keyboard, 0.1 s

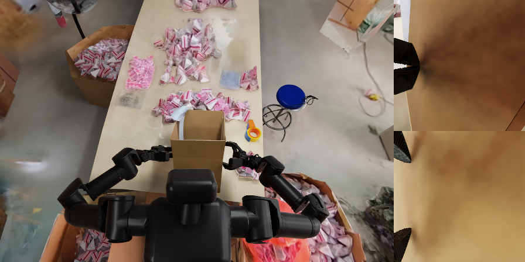R 153 1271 518, -65 61 46, 4 -57 82, 95. L -100 1258 521, 65 66 37, -1 49 -87, 0. Camera 1546, 1 89 46, 100 -1 0

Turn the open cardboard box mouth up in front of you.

R> f2 w2 i3 L> f3 w2 i3
